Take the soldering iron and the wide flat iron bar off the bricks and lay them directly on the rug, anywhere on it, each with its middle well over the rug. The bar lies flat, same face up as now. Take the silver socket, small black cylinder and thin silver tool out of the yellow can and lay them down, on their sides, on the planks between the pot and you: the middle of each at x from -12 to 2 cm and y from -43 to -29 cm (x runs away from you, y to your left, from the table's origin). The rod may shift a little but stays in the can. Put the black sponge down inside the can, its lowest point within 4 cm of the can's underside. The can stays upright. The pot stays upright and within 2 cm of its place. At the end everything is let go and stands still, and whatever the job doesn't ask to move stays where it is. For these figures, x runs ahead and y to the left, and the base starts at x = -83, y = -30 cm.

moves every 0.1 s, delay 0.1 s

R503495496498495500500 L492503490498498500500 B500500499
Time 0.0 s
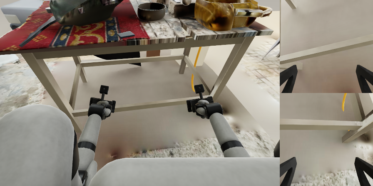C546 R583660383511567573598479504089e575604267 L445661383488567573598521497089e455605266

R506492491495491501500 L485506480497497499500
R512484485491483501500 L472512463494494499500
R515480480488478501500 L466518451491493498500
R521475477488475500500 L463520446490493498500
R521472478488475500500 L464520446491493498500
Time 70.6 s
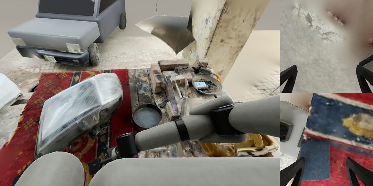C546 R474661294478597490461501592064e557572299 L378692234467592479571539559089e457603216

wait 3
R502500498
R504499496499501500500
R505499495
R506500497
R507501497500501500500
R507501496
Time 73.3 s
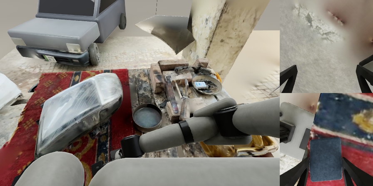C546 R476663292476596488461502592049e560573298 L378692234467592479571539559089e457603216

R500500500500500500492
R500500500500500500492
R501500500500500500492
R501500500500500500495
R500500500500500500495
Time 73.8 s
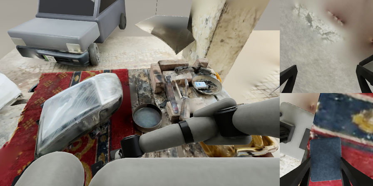C546 R476663292476596488461502592043e560573298 L378692234467592479571539559089e457603216

R500500500500500500506
R501500500
hold
hold
R502486500
R504472501
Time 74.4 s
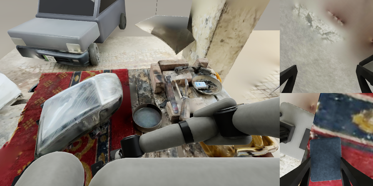C546 R477663291476596488461502592043e561572298 L378692234467592479571539559089e457603216

R514455509501501500500
R522446517501503500500
R543459527502507499500
R559476531502509499500
R567485532502510498500
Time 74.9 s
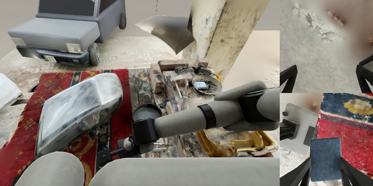C546 R488643295475596487465503594043e574560300 L378692234467592479571539559089e457603216

R566485532502510498500
R561481533502509500500
R561481532502509500500
R565483532502510499500
R563482530502510499500
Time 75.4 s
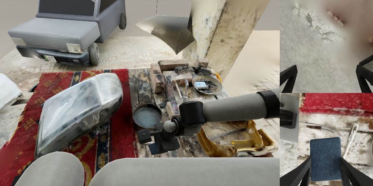C546 R518638307475597492479503598043e597543292 L378692234467592479571539559089e457603216

R563483530502509499500
R562484529502509500500
R564487529502507500500e520478468
R568490528502506499500e516482470
R567493524501505499500
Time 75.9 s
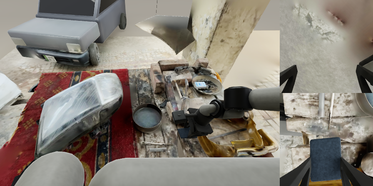C546 R552631322474596497495502600043e611527275 L378692234467592479571539559089e457603216

R566497520501504499500
R565497522501503499500
R565496523501503499500
R555509518501503499500
R544522514501503500500
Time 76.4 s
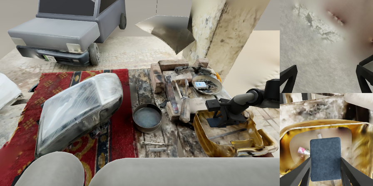C546 R586631332475597500502501600043e615524268 L378692234467592479571539559089e457603216

R521537506
R504544504
R493542504
R491537506
R495525507
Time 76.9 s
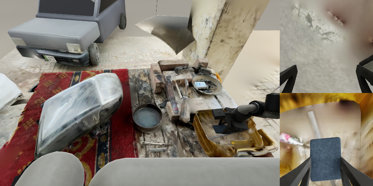C546 R597650333475597499504502600043e614536273 L378692234467592479571539559089e457603216

R495516506
R495511507
R496509509
R496509508
R495509507e499512501
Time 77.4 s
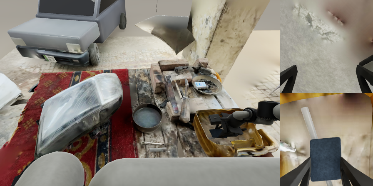C546 R597659333475597498504503600043e612543276 L378692234467592479571539559089e457603216

R495504507502499500517e500508499
R497502504501500500517
R496500502501500500510
R497498504
R497497505
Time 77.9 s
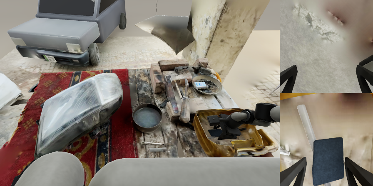C546 R597661334475597500504501600058e612546276 L378692234467592479571539559089e457603216

R497497505
R498498504
R499498503
R499499502
R499499502
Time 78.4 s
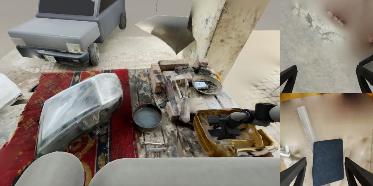C546 R596661334475597500504501600058e612545275 L378692234467592479571539559089e457603216

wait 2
R500485501
R500472501
R503451501
R507439499
R501436504500502499510
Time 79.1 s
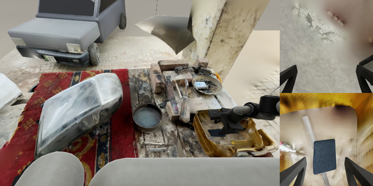C546 R594648336474597501503499600058e614537273 L378692234467592479571539559089e457603216

R496438510502504499510
R490460509508513498506
R490480509515522497500
R489495507517525497500
R487497509516524497500
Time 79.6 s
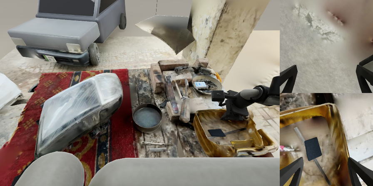C546 R590626342481595523525482595068e616524266 L378692234467592479571539559089e457603216

R484498514517524497500
R480502514517524498500
R477504514517524498500
R481502515518524497500
R484504508509513500500e512594479
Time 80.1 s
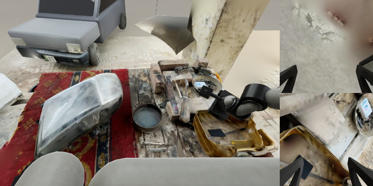C546 R583625351504583556559453565068e615535269 L378692234467592479571539559089e457603216

R491510502506519504500e495630463
R494521495503528507500e464651459
R487522498501534516500e435650466
R481519499500537524500e411627477
R479517503498535527500e399592492
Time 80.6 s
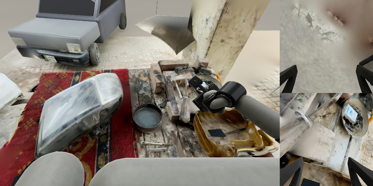C546 R574624359515576563580453538068e605580264 L378692234467592479571539559089e457603216

R474509513500532526500e396561507
R473505517501529524500e401536516
R472504517501525523500
R479503513500520518500
R483503510500517515500
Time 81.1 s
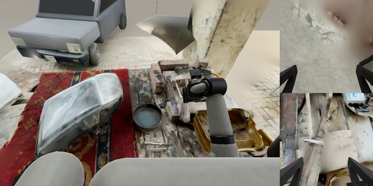C546 R565626367515581556599488491068e561605267 L378692234467592479571539559089e457603216

R488503507500512510500
R492503505500507507500
R497503502500503503500
R501503500
R501503499
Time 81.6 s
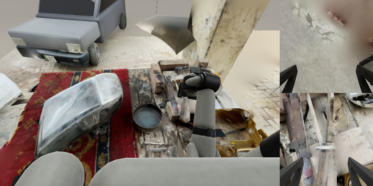C546 R560626370513583555597500477068e545604271 L378692234467592479571539559089e457603216

R500502499
R500502499
R500502499
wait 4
R498510492495502496489
R495521484491504492489
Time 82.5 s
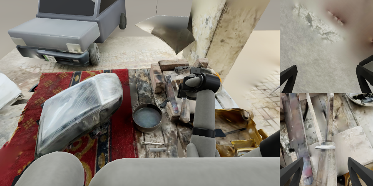C546 R561627369515583553597498475065e544604271 L378692234467592479571539559089e457603216

R490529486492502494495
R494531492494502497500
R502524498497501498500
R502517501
R503512503e492498500
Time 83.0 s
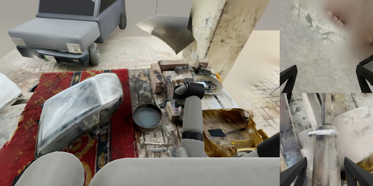C546 R560641364525587543595487472057e539603269 L378692234467592479571539559089e457603216

R501511504e489497501
R496507502500500503460
R497502501500500502460
R499499501501500501460
R499499501501500501460
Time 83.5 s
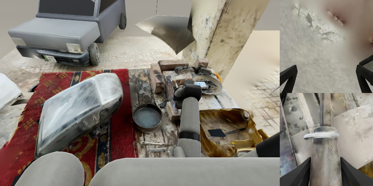C546 R561644365525587543595487472043e536603269 L378692234467592479571539559089e457603216

R499500501500499501460
hold
hold
hold
hold
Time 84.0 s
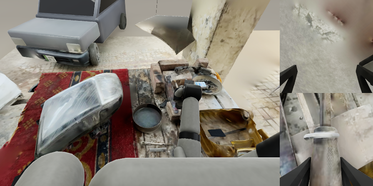C546 R561644365525587543595487472043e536603269 L378692234467592479571539559089e457603216

R500490500
R500481499
R500470499503495501490
R498459504507489502490e524506495
R496459505509479503490
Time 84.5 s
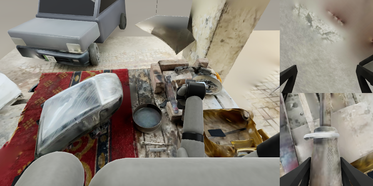C546 R561639363520588544597490477043e541604268 L378692234467592479571539559089e457603216

R496465502508472503490
R497476499506469501490
R498480498505469500490
R497481497507469500490
R494482494507469501490
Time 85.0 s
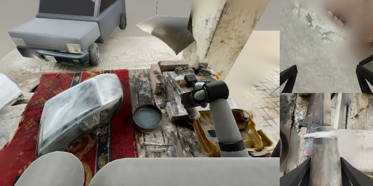C546 R554632359486583554596499527043e572606259 L377695230467592478570539560089e456605213

R491488480504470498490
R487491469503469496490
R480496452502469495490
R478503440500471493490
R479507439501472490490
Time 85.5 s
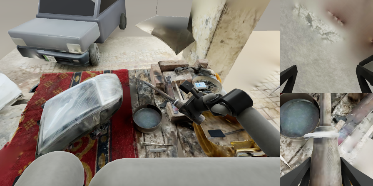C546 R545629343459581542568497573043e602589252 L377695230467592479570539560089e456605214

R480505440502471489490e541394528
R478506452503472490490e511446518
R467506468506473492490
R448512476505478498490
R438517478504482501490
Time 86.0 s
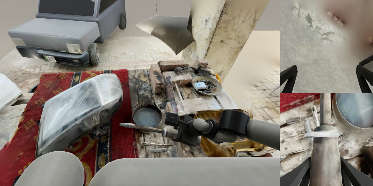C546 R531638315456587522524488596043e615563260 L377695230467592479570539560089e456606214

R435520488504484502490e467534526
R435520496505485501490e462530533
R436515505507486501490
R436513504506486502490
R443511505504488502490
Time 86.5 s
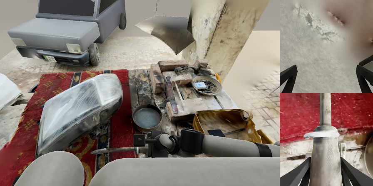C546 R502653308453587513497484599043e598580270 L377695230467592479570539560089e456606214

R450508505502490502490
R455503512503493502490
R456501515503495502490
R457500516502495503490
R457499516501495503490
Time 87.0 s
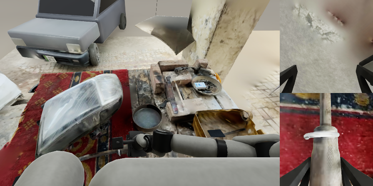C546 R482661311452587508484483597043e581589278 L377695230467592479570539560089e456606214

R466497516502497502490
R473497514502497502490
R482498509501498502490
R487499508
R489500506
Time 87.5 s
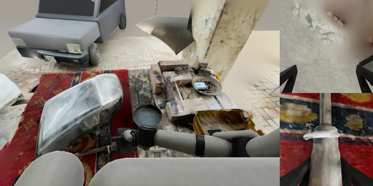C546 R470663316450587505480482596043e570591281 L377695230467592479570539560089e456606214

R489501505
R492499503501500501516
R495498501501500501516
R497498500501500501514
R498498501
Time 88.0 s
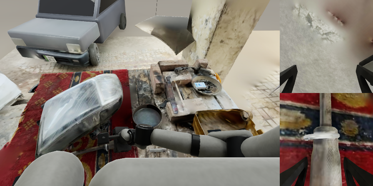C546 R467664317449586506480481596056e567592282 L377695230467592479570539560089e456606214

R498498501
R499498501
R499498501
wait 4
R505487499
R511474497
R524459497500501499506
R536453497499503499506
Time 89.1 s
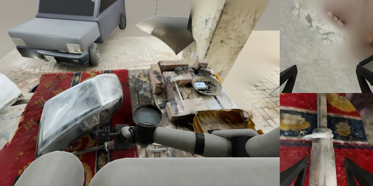C546 R469655318448585508481479596058e572590281 L377695230467592479570539560089e456606214

R551462505498515500500
R562476513497527502500
R567485520497532503500
R567490515495531503500
R560491524496531503500
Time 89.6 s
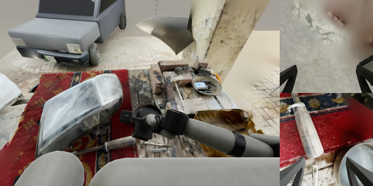C546 R495637326450582526519481596062e589588273 L377695230467592479570539560089e456606214

R555493532496531503500
R547497538496530504500
R539497542497530506500e477523492
R530498549497529506500
R530502555497528505500
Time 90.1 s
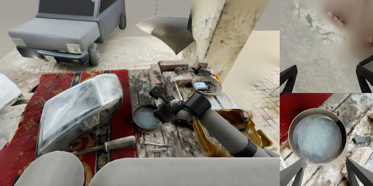C546 R521633348466580548569487571062e586597263 L377695230467592479570539560089e456606214

R526501558498527506500
R525500559498527505500
R524502557498527505500
R523499559500527505500
R514507542500523505500
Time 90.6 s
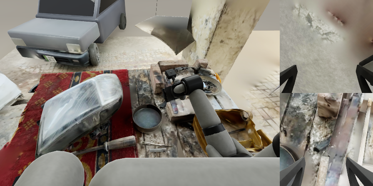C546 R538637378488581557596495528062e563602274 L377695230467592479570539560089e456606214

R505515526500520505500
R500516513499514504500
R500516505498510503500
R500506502500505501500
Re491499500
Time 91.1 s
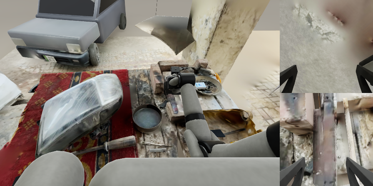C546 R543643389500581559600500499062e547599281 L377695230467592479570539560089e456606214

R498500500e494499500
R495499501
R497499501
R498498501
R498498501
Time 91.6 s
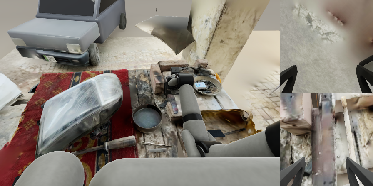C546 R543643389502581559600499498062e545599281 L377695230467592479570539560089e456606214

hold
hold
R499506498499499500500
R498513496499498501500
R499514498
R500514498
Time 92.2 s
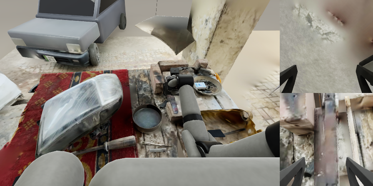C546 R542645389500581559600501500062e545599281 L377695230467592479570539560089e456606214

R500512500
R500511502e493498501
R501510503e492497502
R498507504
R497505501500499500460
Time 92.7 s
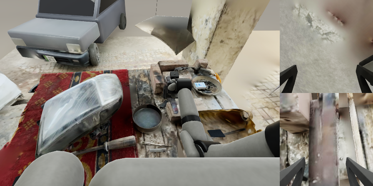C546 R543651389500581559600500500062e544599281 L377695230467592479570539560089e456606214

R500501500500500499460
R500499501500500499460
R501499501500500499460
R501497502501500499460
R501497502501500499460
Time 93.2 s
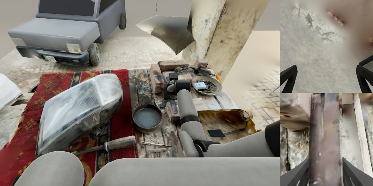C546 R542653389499581558600501500046e544599281 L377695230467592479570539560089e456606214

R501497501
R500498501
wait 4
R500488500
R500477500
R500468502
R498465504
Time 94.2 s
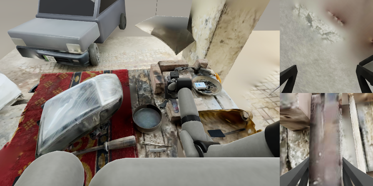C546 R543649388500582557600500500047e544599281 L377695230467592479570539560089e456606214

R498465497501497500490
R498464491501494500490
R496464472501485501490
R496467454501478501490
R494480439500475500490
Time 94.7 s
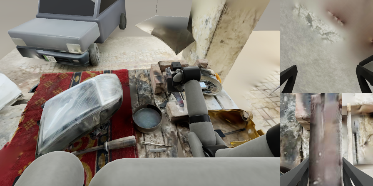C546 R541630381490581558599501515046e553601277 L377695230467592479570539560089e456606214

R492494432499474499490
R484502429499473500490
R483507428499473500490
R482507430499474500490
R481506430499474500490
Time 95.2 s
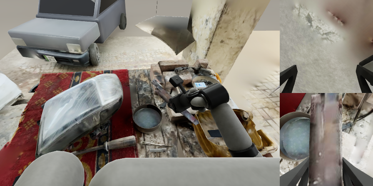C546 R534627348463580548582502558046e584600258 L377695230467592479570539560089e456606214

R485507434501474497490
R487508433501472496490e571389522
R484513436500471496490e536426515
R479516448502471497490e508470506
R461519463502472500490
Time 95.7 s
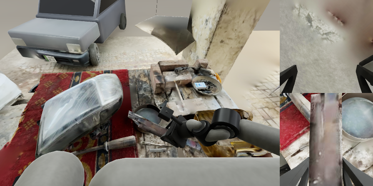C546 R521634314446580525544502590046e612569260 L377695230467592479570539560089e456606214

R449523466500471502490
R449521478501475502490
R453517485501479502490e473517527
R455511491501487502490e472517524
R459509494501493502490
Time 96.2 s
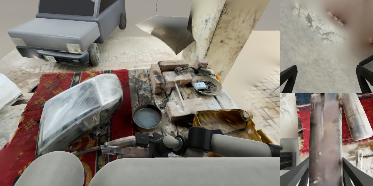C546 R500647299440580500502502600046e603577267 L377695230467592479570539560089e456606214

R459509494500496502490
R460512492499497501490
R458512489498496501490
R458510490499496502490
R458509492499496502490
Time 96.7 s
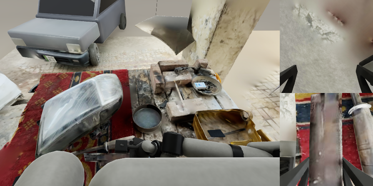C546 R482655298440580497495500600046e588588272 L377695230467592479570539560089e456606214

R458510492499496502490
R458510490499496502490
R458509489499496502490
R464506491499496502490
R471503493499497502490
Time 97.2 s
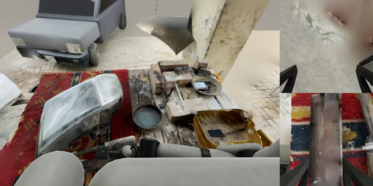C546 R465663295440580494490500599046e572595274 L377695230467592479570539560089e456606214

R480502494
R486502494
R488503494
R489503495
R491499496499500501514
